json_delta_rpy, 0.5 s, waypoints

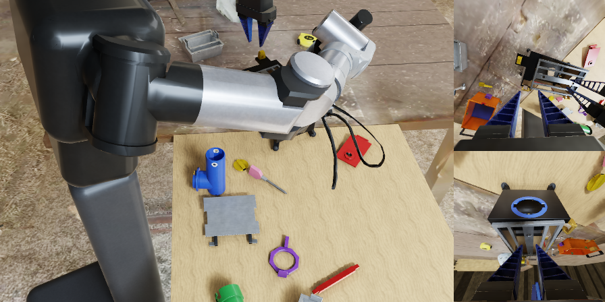R 469 35 151, -2 50 -87, -100 -3 0, 29. L 451 183 221, 7 -5 -100, 31 -95 7, 39. Camera -108 -718 895, 32 61 -73, 89 -46 0

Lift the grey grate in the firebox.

{"right": {"position": {"x": -0.7, "y": 5.4, "z": -13.6}, "rotation": {"roll": 0.2, "pitch": -0.2, "yaw": -0.6}, "grip": 0.27}, "left": {"position": {"x": 0.2, "y": 0.6, "z": 0.4}, "rotation": {"roll": 0.0, "pitch": -0.1, "yaw": 0.0}, "grip": 0.37}}
